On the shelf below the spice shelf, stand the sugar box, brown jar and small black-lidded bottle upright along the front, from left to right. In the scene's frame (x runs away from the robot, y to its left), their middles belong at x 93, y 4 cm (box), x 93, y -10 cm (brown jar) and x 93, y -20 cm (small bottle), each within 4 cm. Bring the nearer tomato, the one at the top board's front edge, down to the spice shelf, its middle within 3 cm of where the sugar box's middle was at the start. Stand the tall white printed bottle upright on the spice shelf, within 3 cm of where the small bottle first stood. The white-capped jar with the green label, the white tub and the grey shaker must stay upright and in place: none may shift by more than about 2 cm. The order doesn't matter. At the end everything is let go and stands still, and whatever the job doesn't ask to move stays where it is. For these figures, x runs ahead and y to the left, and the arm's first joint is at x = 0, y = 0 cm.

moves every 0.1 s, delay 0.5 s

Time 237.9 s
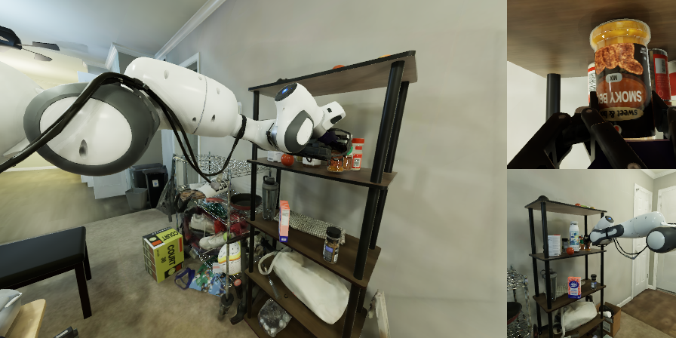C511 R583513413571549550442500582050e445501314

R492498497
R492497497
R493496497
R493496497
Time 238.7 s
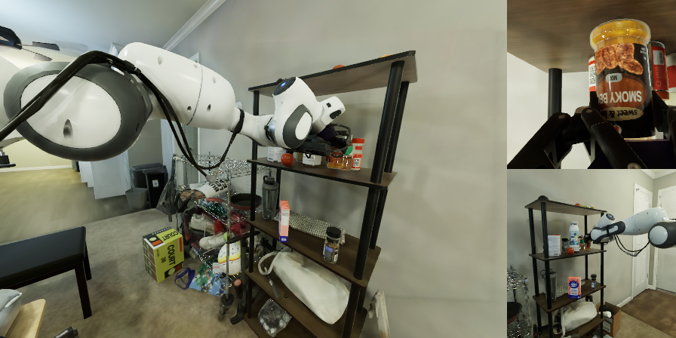C511 R582511411571549550443500582050e444497313

R493496497
R493499497
R494504497
R497510497
R499513498
R500514498
R500513499
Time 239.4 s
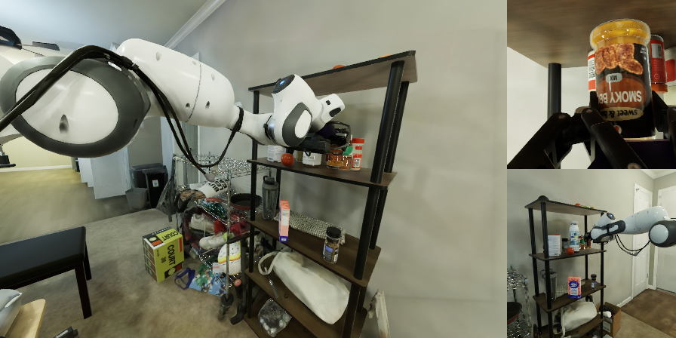C511 R581507411572548551442499582050e443496313

R500513499
R500512499
R500512499
R496511495
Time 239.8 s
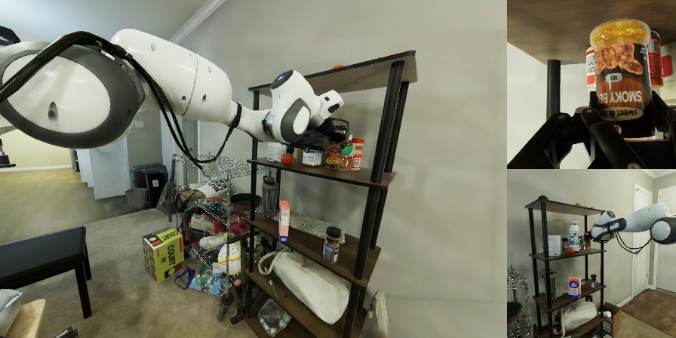C511 R580507411571548551442499582050e442494312

R492511492
R487510489
R483508486
R479508484
R476508482
R474508481
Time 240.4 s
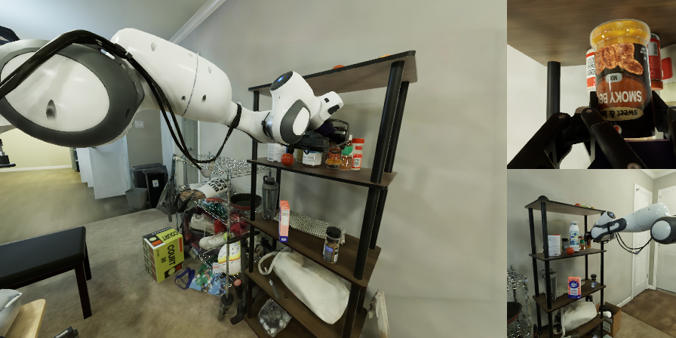C511 R580508411571548551442500581050e441492312

R473509479
R471509478
R470509477
R468509476
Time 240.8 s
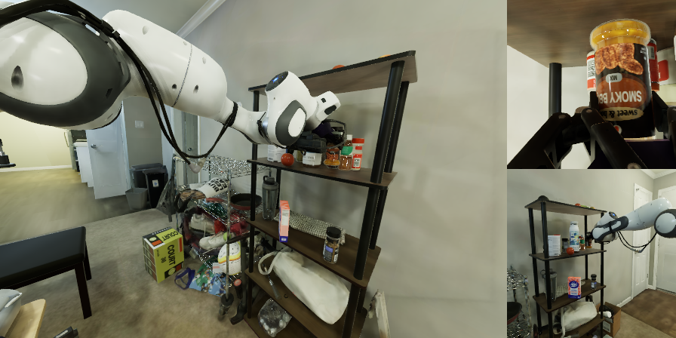C511 R576508408572547551442500581050e437485309

R467509475
R466510474
R466512473
R467523476498500502490
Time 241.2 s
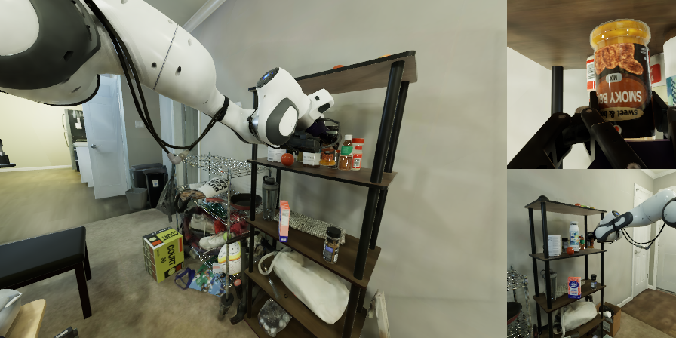C511 R569508403571548551442500581050e432477305

R469533478498500503490
R477544486498500503490
R486550492498500503490
R493553497
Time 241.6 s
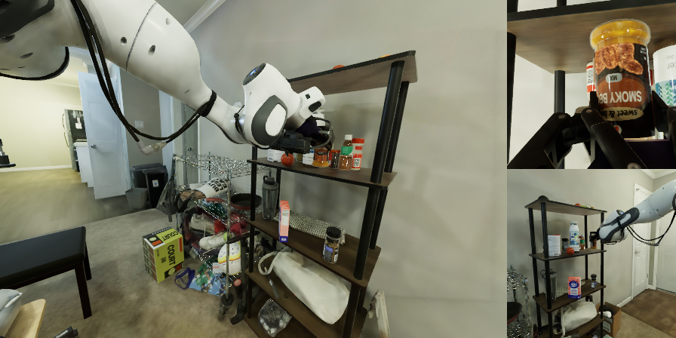C511 R561508397571548551442500581050e425470301

R498541499499500501490
R502541502499499500490
R504543504499498500490
R506548505
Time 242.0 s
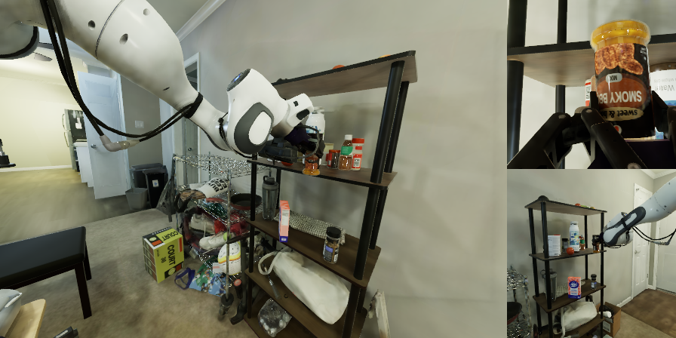C511 R552518393570551551441500581050e421466298

R509541504500498500490
R509543503500498500490
R509544503500497499490
R509549503501496499490
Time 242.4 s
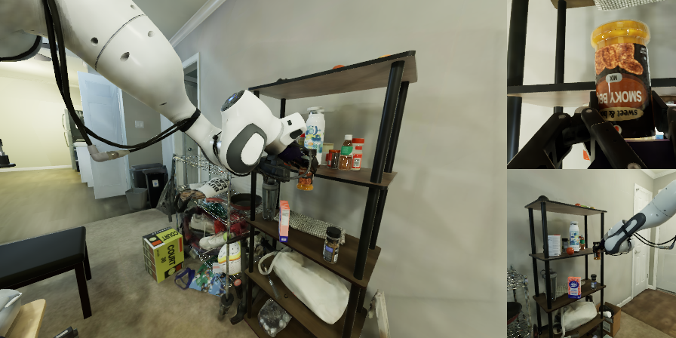C511 R549530393568552551440500580050e422467299

R509541503501497499490
R510543503501497499490
R509545504501496499490
R508549505502495499490
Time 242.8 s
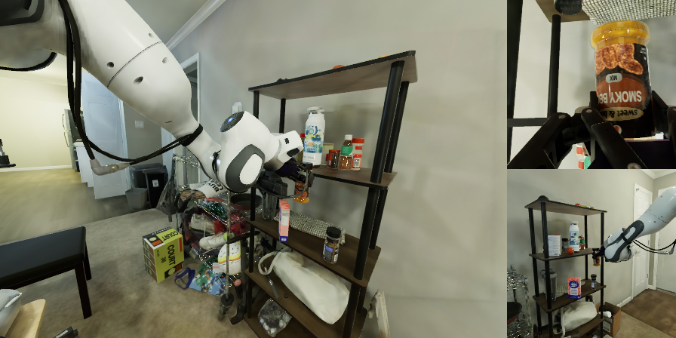C511 R548542394566553553438500578050e427470300

R509541504502496499490
R513543505502496498490
R516544508502495498490
R517540511502496498490
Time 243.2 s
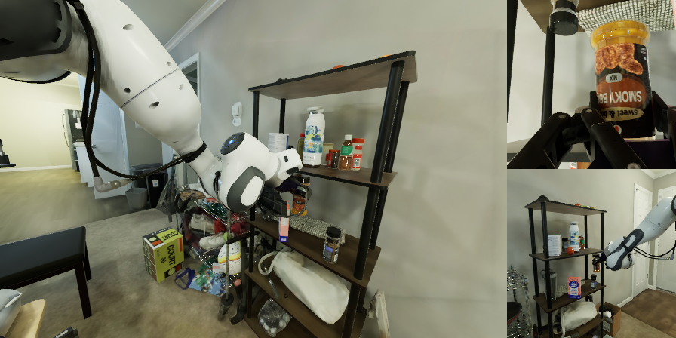C511 R547553394564553555435500576050e433475300

R525541516502497498490
R532541521503498498490
R531531520503498498490
R534530522503499498490
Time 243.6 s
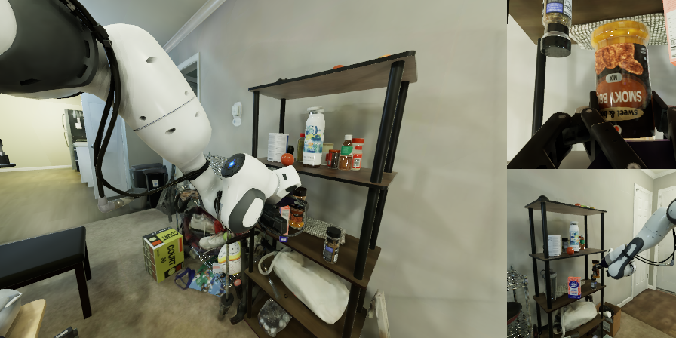C511 R545565395562552559431500572050e439481300

R536530522
R539530523
R539532525
R538532526
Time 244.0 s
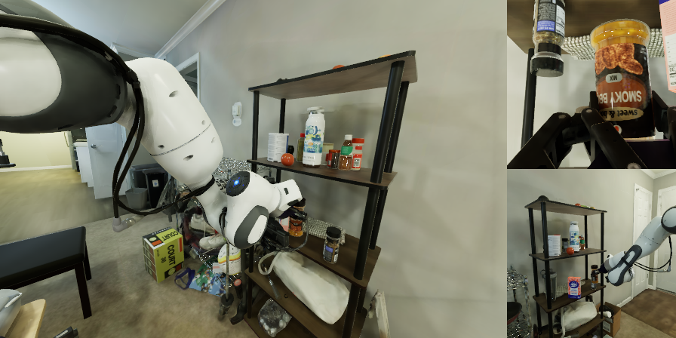C511 R547575399559552562428500569050e445489301

R537532527
R535530526
R534530524
R533530521
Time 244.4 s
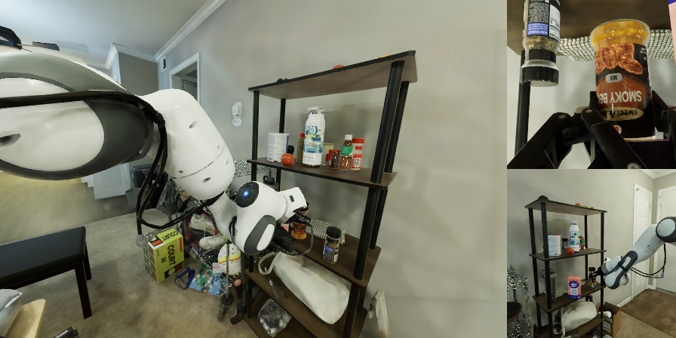C511 R553580404560550563428499569050e450499304

R532530519
R528532516
R525533513
R520535508
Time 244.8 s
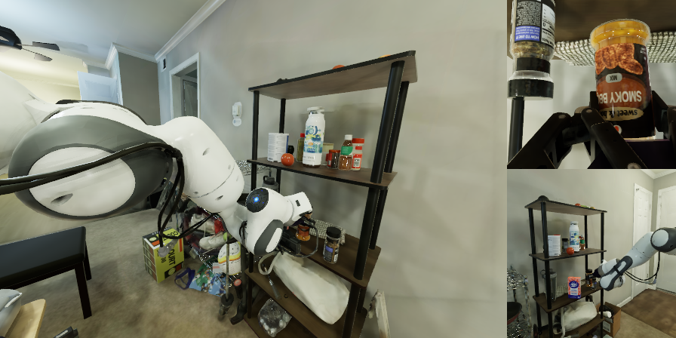C511 R559586411559550563427499569050e453509307

R516534505
R514530502
R512527501
R510524501
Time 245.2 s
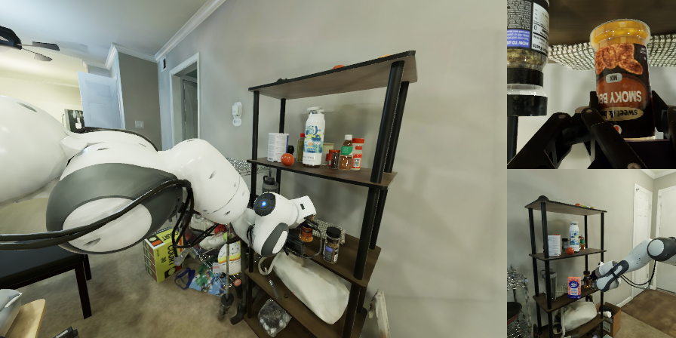C511 R564591416559550564427499569050e455520309

R509523501
R508523500
R508523500
R507523500
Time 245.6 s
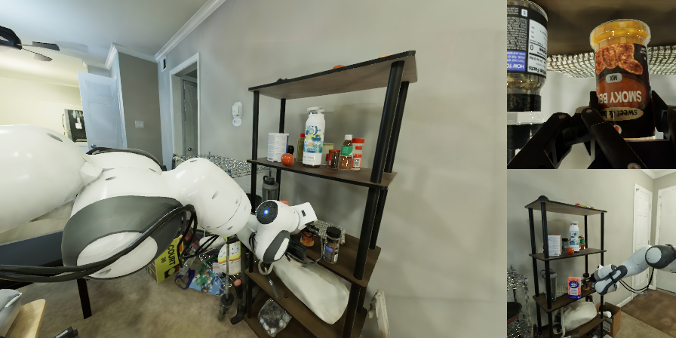C511 R566597417560549564427499569050e455527311

R507523499
R507520499498500500527
R507518499498500500527
R507516499498500500527
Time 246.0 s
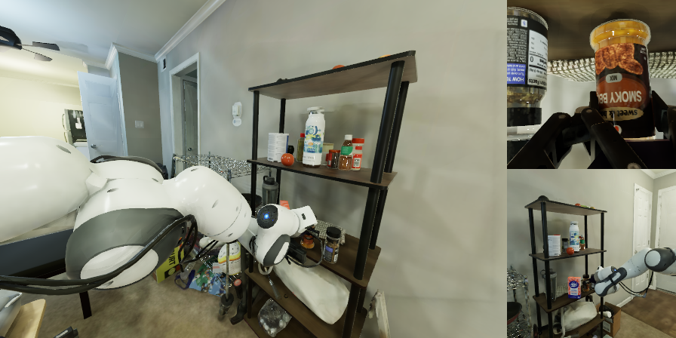C511 R566599417560549564428499569050e455531311

R507515498498501500521
R507517497498501500511
R506518496
R506519496
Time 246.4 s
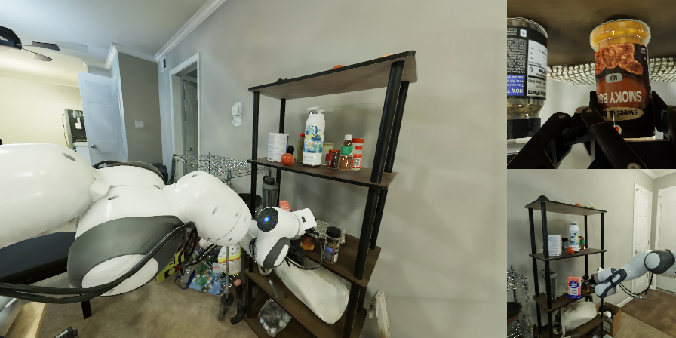C511 R566601417560548564427499569056e455533311

R506519496
R506518497
R506518497
R506518497
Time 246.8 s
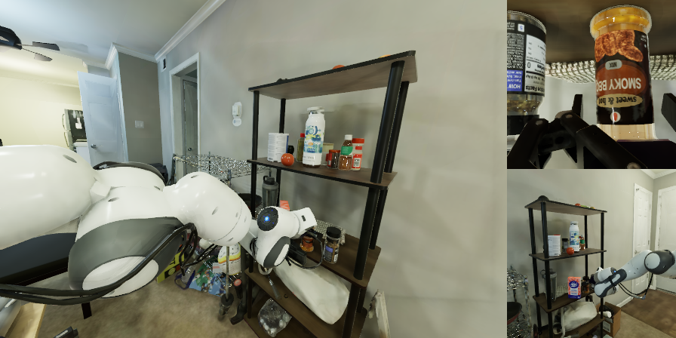C511 R567600418560548564427499569077e455533311

R505518497
R505519497
R505515497
R506510498
R507507498
R507506498
R507506498
R506507498
